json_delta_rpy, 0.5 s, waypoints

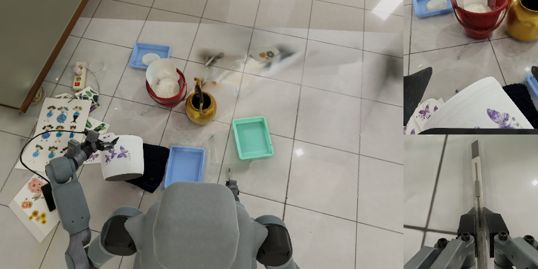R 266 -162 34, 56 0 -83, -1 -100 0, 9. L 420 453 379, 75 -31 -58, -38 -92 0, 101. Camera 27 -6 1500, 34 1 -94, 6 -100 1

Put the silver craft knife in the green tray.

{"right": {"position": {"x": 18.1, "y": -8.7, "z": 43.8}, "rotation": {"roll": -0.1, "pitch": -0.1, "yaw": 0.0}, "grip": 0.00}}
